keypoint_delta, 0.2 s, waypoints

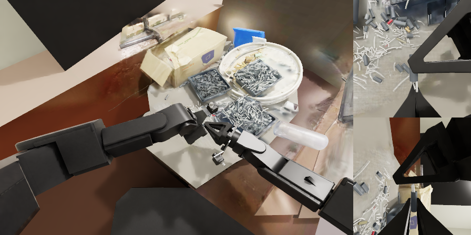R 109 495 256, -80 8 59, -4 -100 9, 8. L 70 513 242, 38 90 21, 49 0 -87, 0. Base. Camera 602, 0 86 50, 100 0 0

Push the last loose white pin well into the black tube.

R500500500500494501500506499 L506499502500500500500500500
